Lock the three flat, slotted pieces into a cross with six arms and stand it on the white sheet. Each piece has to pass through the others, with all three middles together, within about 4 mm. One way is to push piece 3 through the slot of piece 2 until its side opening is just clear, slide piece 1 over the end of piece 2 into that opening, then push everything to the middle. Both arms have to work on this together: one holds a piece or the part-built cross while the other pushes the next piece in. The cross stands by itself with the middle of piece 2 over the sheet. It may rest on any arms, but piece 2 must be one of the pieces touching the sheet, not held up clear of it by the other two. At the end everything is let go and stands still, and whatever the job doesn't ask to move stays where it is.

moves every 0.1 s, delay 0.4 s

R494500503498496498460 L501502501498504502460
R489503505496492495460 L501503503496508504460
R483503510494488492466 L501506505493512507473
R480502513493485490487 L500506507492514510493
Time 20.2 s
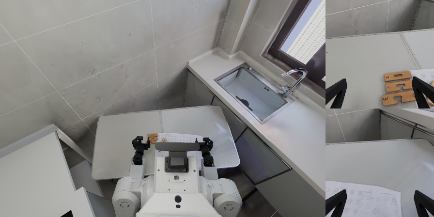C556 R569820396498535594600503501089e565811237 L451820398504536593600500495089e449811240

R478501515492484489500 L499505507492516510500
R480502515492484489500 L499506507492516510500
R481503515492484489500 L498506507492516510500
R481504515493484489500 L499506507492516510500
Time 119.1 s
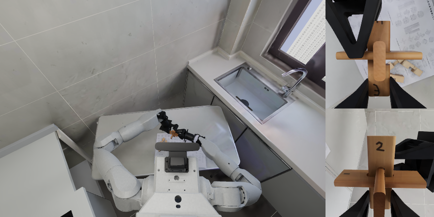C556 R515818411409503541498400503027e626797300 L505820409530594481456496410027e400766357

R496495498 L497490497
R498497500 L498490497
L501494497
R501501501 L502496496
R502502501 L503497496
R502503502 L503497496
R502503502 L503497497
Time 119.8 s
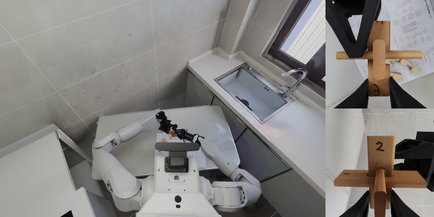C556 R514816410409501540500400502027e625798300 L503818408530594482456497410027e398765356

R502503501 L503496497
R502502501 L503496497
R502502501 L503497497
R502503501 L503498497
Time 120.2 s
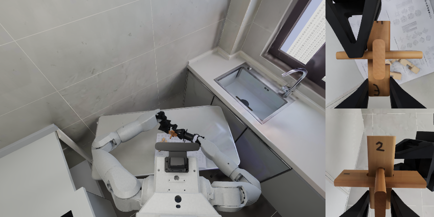C556 R513816410408500540500400502027e625798300 L503818408530594483456498410027e398765356

R501502501 L503498497
R501502501 L503498497
R501502501 L502498497
R501502501 L502499497
L502499498
L502499498
L502499499
L502499499
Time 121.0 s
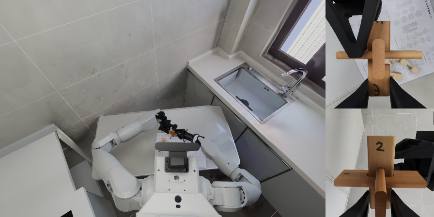C556 R514816410408500540501400502027e625798300 L503818408530594483457498410027e398765356

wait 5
L499500500
L497500501
L495501501
L494501501
L494501501
L494501501
L495501501
L495501502
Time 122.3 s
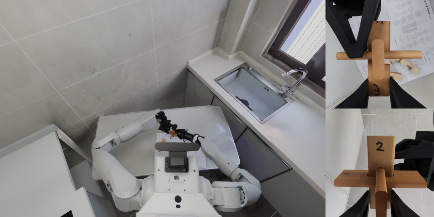C556 R513816410408500540501400502027e625798300 L503817408531593483456498410027e398765356

L495501502
L496501502
L496501501
L497501502
L497501502
L498501502
L498501502
L498501501
L498501501
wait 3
L501500500
L503500500
L505501499
L506501498
L508501498
L510500499
L511500499
R499499499 L512500499
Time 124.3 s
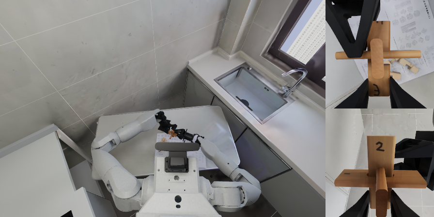C556 R513816410408500540501400502027e625798300 L503817408531593482456497410027e397765355

R499498499 L510500498
R498498498 L509500497
R498499498 L509499497
R498499499 L509499497
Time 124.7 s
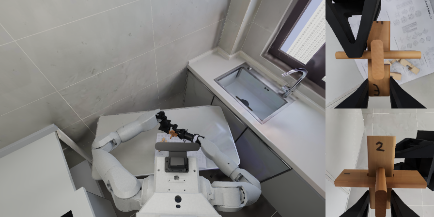C556 R514816410409501540500400502027e625798300 L504818408530594482457497410027e398765356

R499498499 L509499497
R498498499 L508499497
R498499499 L507498498
R498499499 L507499498
R498499499 L506499498
R498499499 L506498497
R498499499 L506498497
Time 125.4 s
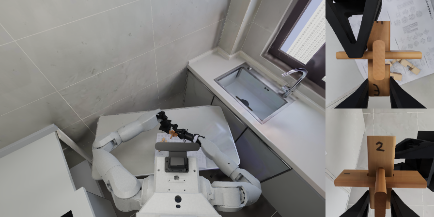C556 R514817411409501541500400502027e626798300 L504818409530594483457497410027e399765356

R498499499 L506498497
R498499499 L506498497
R498499499 L506498497
R498499499 L506499497
R498499499 L506498497
R498499499 L502498498500500499490
R498499499 L499498498
R498499499 L497499498500499499490
R498499499 L495499497500498500490
R498499499 L493499497499497500490
L493499498
L494500497
R502502500 L494501496
R502502500 L495501497
R502501501 L496501498
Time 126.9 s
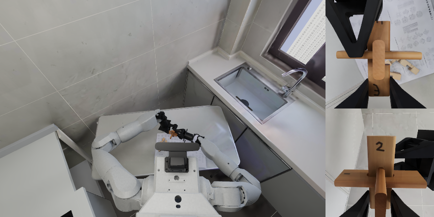C556 R513816410408500540501400502027e625798300 L503817408531594483459497409027e397765355

R502500502 L496501499
R502500501 L496501499
L496501499
L496501499
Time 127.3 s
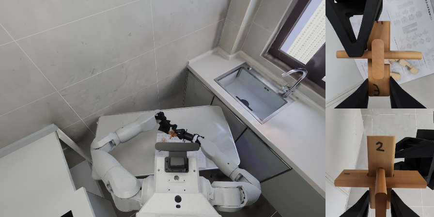C556 R513816410408500540501400502027e625798300 L503817408531594484459498409027e397765355

L497501500
L498501500
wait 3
L501500499
L504501498
L505501497
L507500497
L508500497
L509500496
L509499496
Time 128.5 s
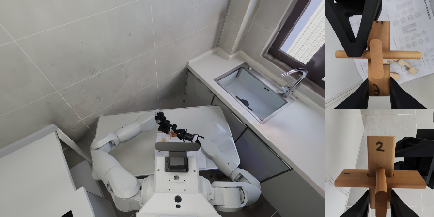C556 R513816409408500539501400502027e625798300 L502817407531594484460497408027e396765354

L508499497
L507499497
L505500497
L504500498
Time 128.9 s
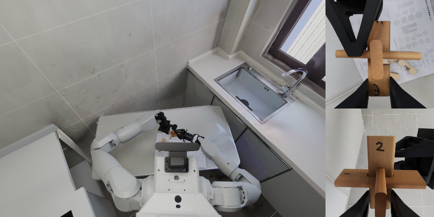C556 R513816410408500540501400502027e625798300 L503818407530594484461497408027e397765355

L504500498
L502500499
L501500502
hold
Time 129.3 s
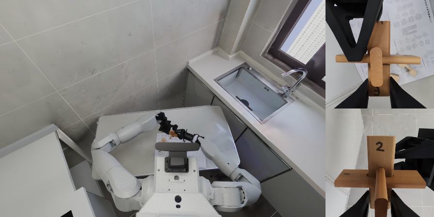C556 R513816410408500540501400502027e625798300 L504817407531594484460498408027e397765355

hold
L502500504501501500490
L503500506
L503500506
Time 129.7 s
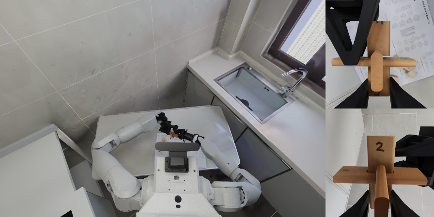C556 R513816410408501540500400502027e625798300 L505818406531594483460497409027e398765355

R498499499 L503499506500501500490
R498498499 L504499508501502500490
R498498499 L504499507
R498499499 L503498505
R498499499 L501499503
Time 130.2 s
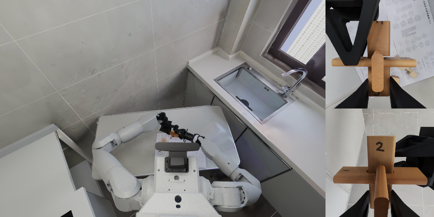C556 R514817410409501541500400502027e626798300 L505818406531594482458497409027e399766356

R498499499 L501499502
L501499502
L501499502
hold
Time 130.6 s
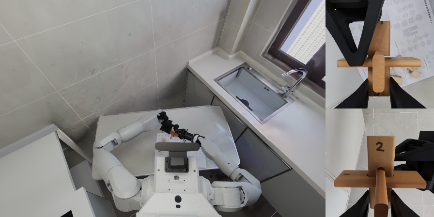C556 R514816411409501541500400502027e626798300 L506818408530594482457497410027e400766357

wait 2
R499500499500500501523
R499500499500500501523
R500500500500500500517
R504501502 L497500499
R504501502 L496501500
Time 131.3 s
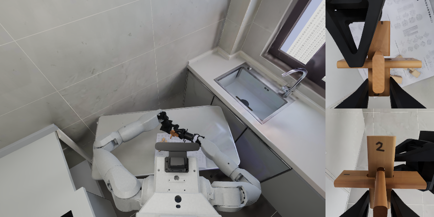C556 R514816411409501541500400502033e625798300 L507818408531594483457498410027e400765357

R503501501 L497501500
R502501501 L497501500
R513501496 L498500500
R524501491
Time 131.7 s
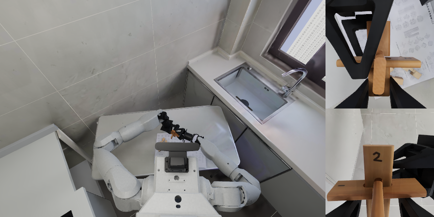C556 R513816410409500540501400502049e625798300 L507818408531594483457498410027e400766357

R535501488
R539503487
R531503489
R530501490 L502503499502499499490
R533499490 L504506498505498498490
R533498490 L505507497506498498490
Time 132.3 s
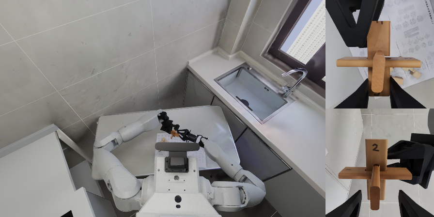C556 R521815407408500540501400501049e631794297 L507818408531594483457498410027e400766357

R537500492 L505513492507497499490
R537498492 L508516493510496498490
R534498492 L508516492510496497490
R535498493 L507518490510496497490
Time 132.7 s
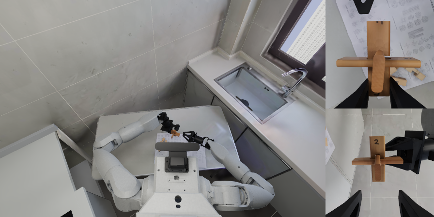C556 R535814402408500540501400501049e640786291 L509818408533594489458504409027e399767355

R537496494 L506518492511496497490
R535496495 L506517492510496497490
R533497496 L507520492512496497490
R532497497 L507523493515495496490
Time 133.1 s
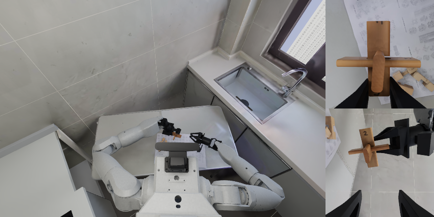C556 R548813399408500540501400501049e648778287 L512823407537593506464520409027e397771350

R521499498 L507526491515494496490
R509502499 L505530488514494496490
L505530490515494496490e503529464
L504529491515494496490e505530463
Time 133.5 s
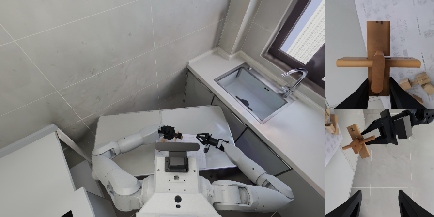C556 R559811397408500540501400501049e653771285 L514828406540588524471537412027e396776344

L503521492509496497490
L505520491502499499490
L504516496500499499490
Re502495504 L504512503
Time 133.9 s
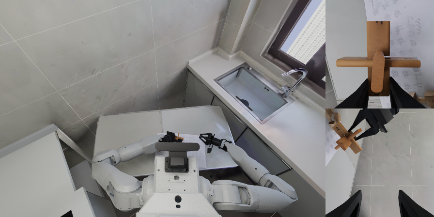C556 R563811397408501540500400502049e655768284 L515838405542576549482560422027e395785333

Re503495504 L504512499501500499490
L504511497
R502496504 L503508498e506509491
R501498502 L503508499e506509491
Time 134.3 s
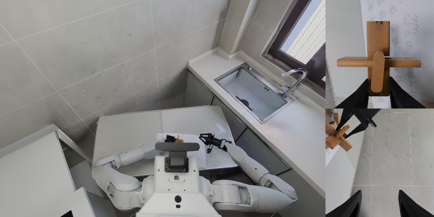C556 R563811396408500540501400502049e655768284 L516844404542574553485563424027e396790327

L504509497
R499502499 L504511495
L503509497
L503506499
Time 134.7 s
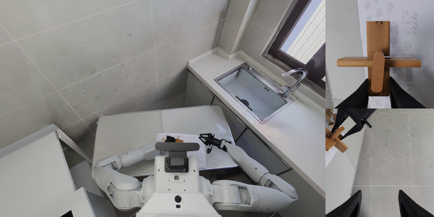C556 R563811397408500540501400502049e655767285 L516847404542574553484564424027e397792325

L503503498
L504501498
L503501498
L503501498
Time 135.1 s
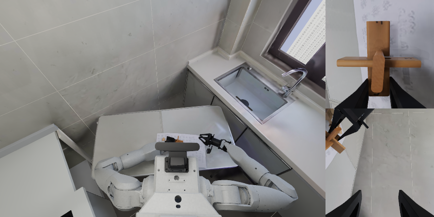C556 R563811396408500540501400502049e655767285 L516850404542574553484563424027e398793324

L503502498
L502501498
L501501499
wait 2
L500501499500500500534
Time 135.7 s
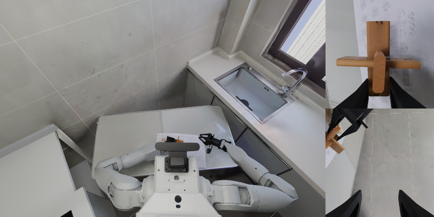C556 R563811396408500540501400502049e655767285 L517850403543573553485563424027e399793324

L500501500500500500534
L500501500500500500530
L500500500500500500510
hold
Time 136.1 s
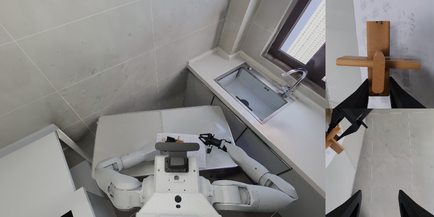C556 R563811396408500540501400502049e655767285 L517850403543573553485563424028e399793324

hold
hold
L499497500
L499495498
